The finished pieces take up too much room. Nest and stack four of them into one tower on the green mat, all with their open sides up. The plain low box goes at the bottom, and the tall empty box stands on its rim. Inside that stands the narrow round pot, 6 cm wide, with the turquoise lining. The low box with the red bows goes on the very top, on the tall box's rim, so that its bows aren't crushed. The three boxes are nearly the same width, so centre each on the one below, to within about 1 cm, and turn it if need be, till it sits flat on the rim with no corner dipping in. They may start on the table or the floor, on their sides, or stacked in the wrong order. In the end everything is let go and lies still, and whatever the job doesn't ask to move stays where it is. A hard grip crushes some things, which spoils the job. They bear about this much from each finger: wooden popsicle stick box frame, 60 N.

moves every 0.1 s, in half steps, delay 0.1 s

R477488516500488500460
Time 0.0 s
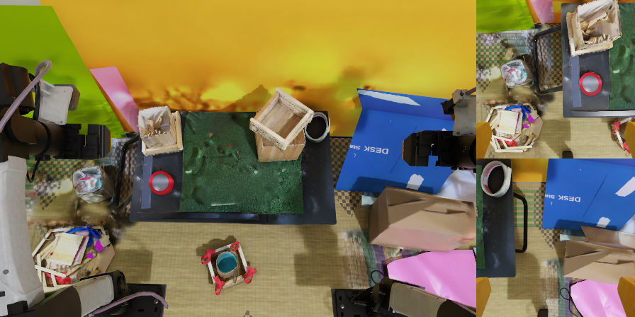C565 R602648323502588548600500496094 L425649328501589546600500497094

R453476533502476498460
R453472535504476498480
R448468539508470495500
R442470540508466495500
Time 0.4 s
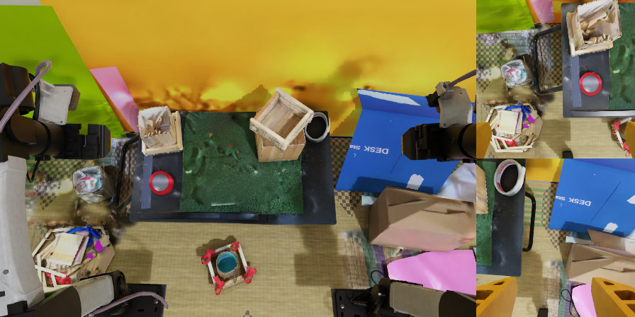C565 R597647327498589545600500504054 L425649328501589546600500497094

R449476537508468495500
R445482538506468495500
R438482542506464495500
R440480540506466495500
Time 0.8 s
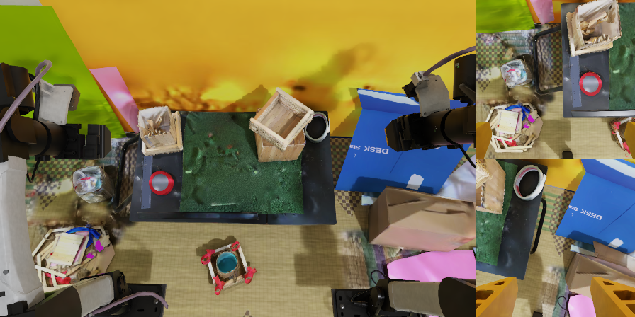C565 R588646334492589545598498522054 L425649328501589546600500497094

R438484542508466495500
R432484545510464497500
R434482545510464497500
R432486549510464497500
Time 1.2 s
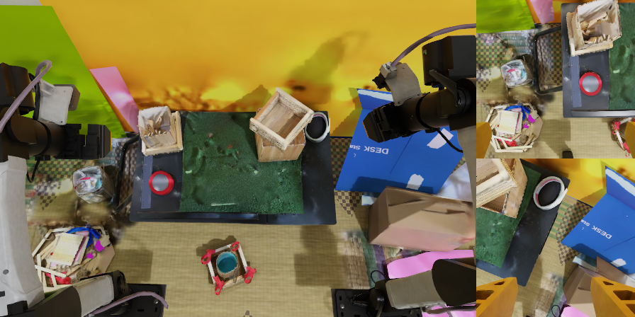C565 R578647340487589543592495538054 L425649328501589546600500497094

R427488551510464497500
R421490552508462499500
R421494554510464499500
R421500554508464499500
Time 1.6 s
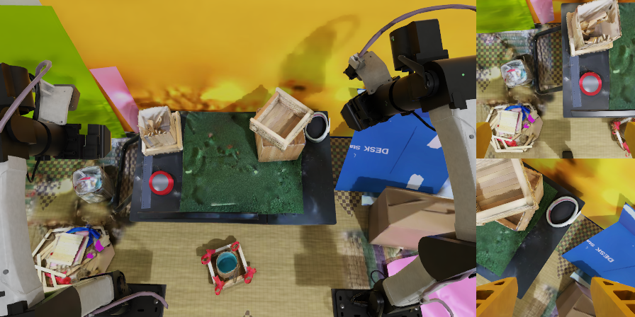C565 R567648349483589541584492553054 L425649328501589546600500497094

R419502552510464499500
R441496536508474501500
R447504533506476501500
R444510540508476501500
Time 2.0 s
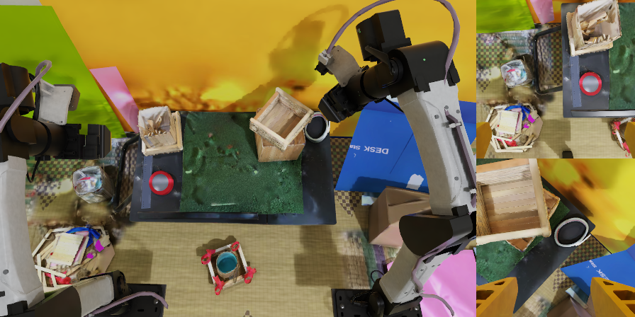C565 R557652356479590539575489565054 L425649328501589546600500497094

R438520544506474501500
R447518533504478502500
R460518526500484502500
R470512521502490504500
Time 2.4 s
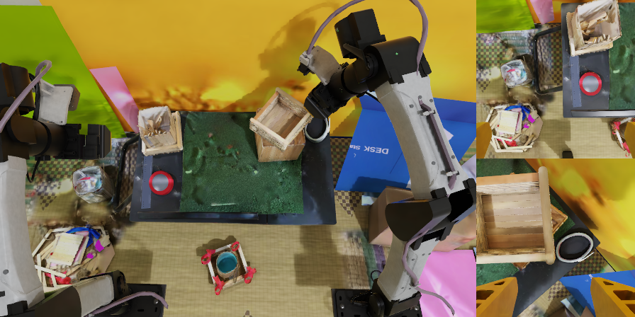C565 R551657361478590537569488571054 L425649328501589546600500497094

R472512519500492504500
R474514517498492504500
R475514514498492504500
R477510510498492504500
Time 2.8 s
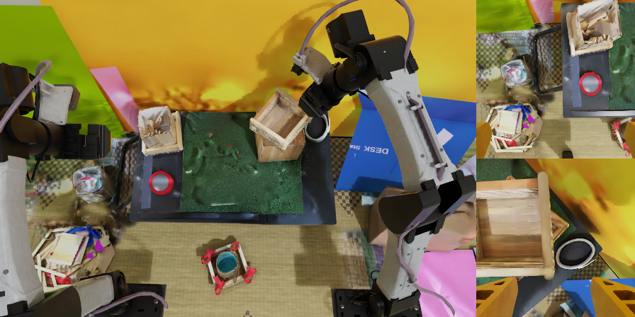C565 R549662365478591534568489573054 L425649328501589546600500497094

R477502508500492504500
R477502508500492504500
R477504508500492504500
R479504508500494504500
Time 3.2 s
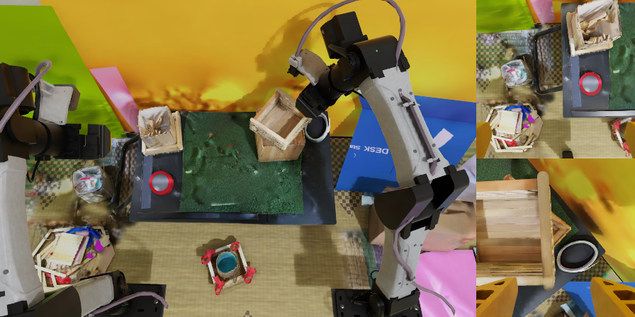C565 R548664366478592532567490573054 L425649328501589546600500497094

R480498506501494506500
R482492506503494506500
R482488504503494506500
R484488504503494506500
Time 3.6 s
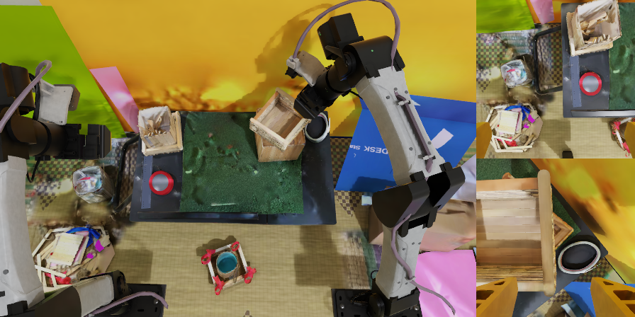C565 R547666366479593531567490574054 L425649328501589546600500497094

R484490502503494506500
R484490502503494506500
R484492502503494506500
R484492502503494506500
R484492502503494506500
R484492502503494506500
R484492502503494506500
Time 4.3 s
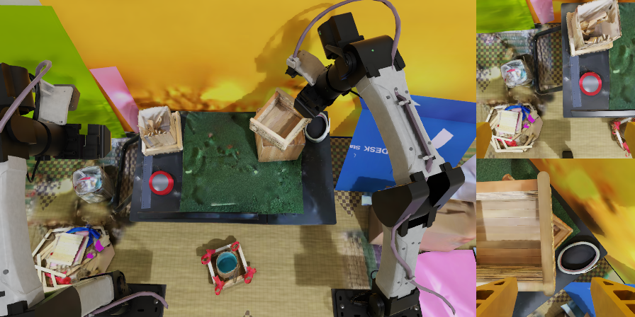C565 R547666366478592531567490574054 L425649328501589546600500497094

R486492501502496504500
R490492501
R494494503
R496494504
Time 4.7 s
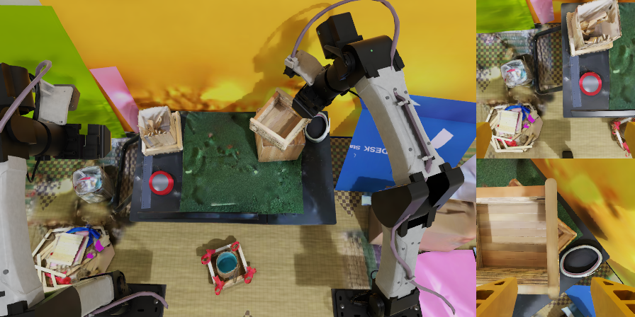C565 R546665366477592531566491575054 L425649328501589546600500497094

R498496504
R498496504
hold
hold
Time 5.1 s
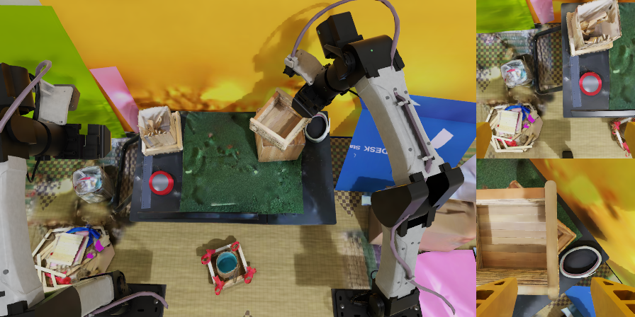C565 R546665366476592532565491575054 L425649328501589546600500497094

hold
R492504499502500504500
R485512495504502504500
R486534497
R492534497502504498500
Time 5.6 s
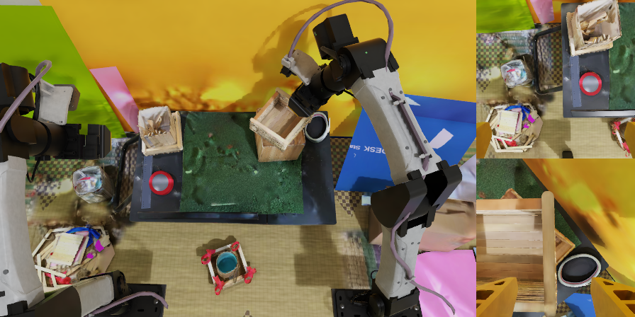C565 R543669369475591533565490576054 L425649328501589546600500497094

R498538502500506498500
R502548502496508496500
R502556504493508495500
R502552504493506495500
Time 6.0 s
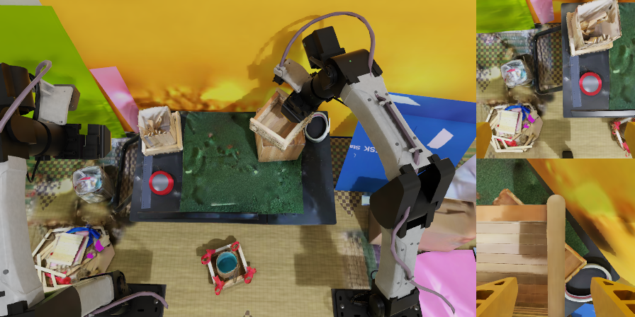C565 R541677371475591532564491576054 L425649328501589546600500497094

R502552502493506495500
R506544499493506495500
R508534495493506495500
R506514497498504496500
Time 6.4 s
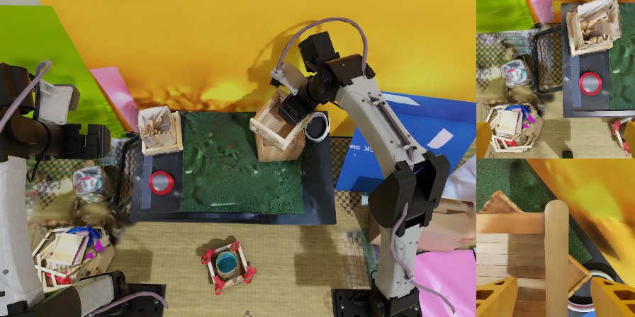C565 R540681372475591532564491576054 L425649328501589546600500497094

R500500500500502498500
R502500500500502498494
R502500500500502498494
R502500500500502498489
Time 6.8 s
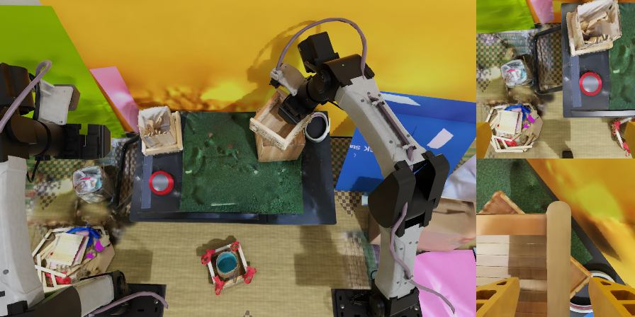C565 R540681372475591532564491576049 L425649328501589546600500497094

R502500500500504498489
R504500502500504498489
R504500502500502498489
R504500502500502498489
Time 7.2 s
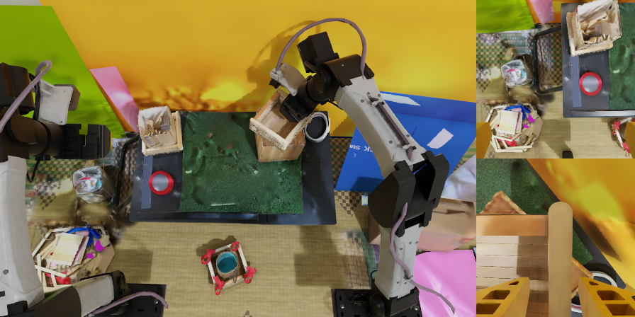C565 R539681372475591532564491576033 L425649328501589546600500497094

R504500500500504498489
R504502500500504498489
R504502500500504498489
R504502500500502498491
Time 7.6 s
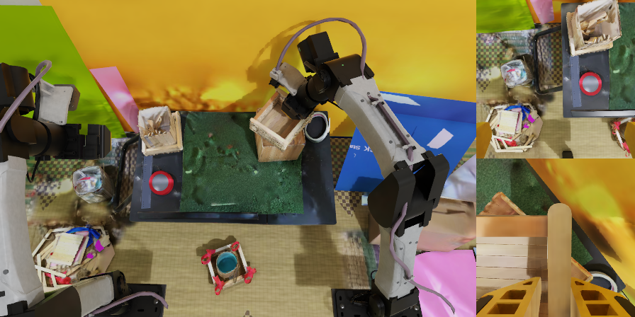C565 R539681372474591532564491576016 L425649328501589546600500497094

R504502500500502498493
R504502500500502498495
R504502500500504498495
R504502500500504498495
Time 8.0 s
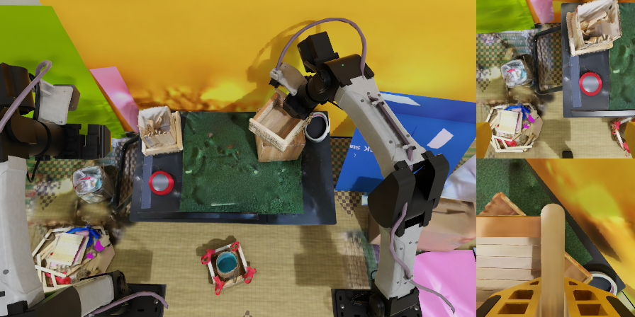C565 R539681372474591532564491576010 L425649328501589546600500497094

R505476493498506498504
R505452489496506498500
R478430484500500500500
R450420485506494501500
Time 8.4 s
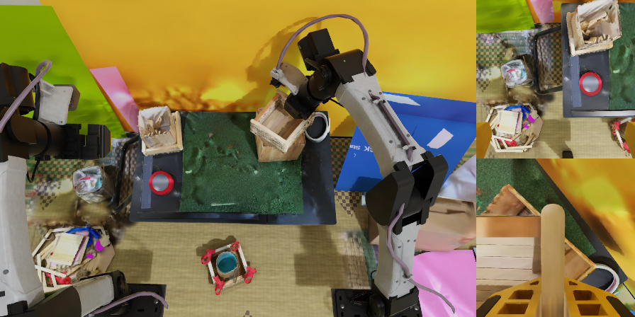C565 R540677370476593529564493577010 L425649328501589546600500497094

R432446483508486501500
R426478487510482501500
R432500487506480499500
R437504488506478499500
